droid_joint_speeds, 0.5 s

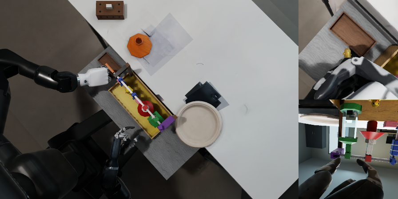R joints -28 -35 70 -36 -145 -4 40, 367 -61 123, 98 -11 -17, 10 99 -7, 32, tips -13 83 178, -16 135 188, -23 87 125, -40 84 125, -57 84 116. L joints -36 55 -61 -22 67 13 -37, 396 247 9, 18 18 -97, 74 -67 1, 27, tips 21 95 169, 22 148 174, 26 104 118, 46 107 114, 62 108 107. Camera 437 -63 1102, 6 8 -100, 80 -61 0

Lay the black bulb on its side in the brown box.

[0.00, 0.00, 0.00, 0.00, 0.00, 0.00, 0.00, 0.61, 0.000, 0.000, 0.000, 0.000, 0.000, 0.000, 0.000, 0.000, 0.000, 0.000, 0.000, 0.000, 0.000, 0.000, 0.000, 0.01, -0.31, 0.32, 0.56, -0.09, -0.09, -0.03, 1.00, 0.000, 0.000, 0.000, 0.000, 0.000, 0.000, 0.000, 0.000, 0.000, 0.000, 0.000, 0.000, 0.000, 0.000, 0.000]
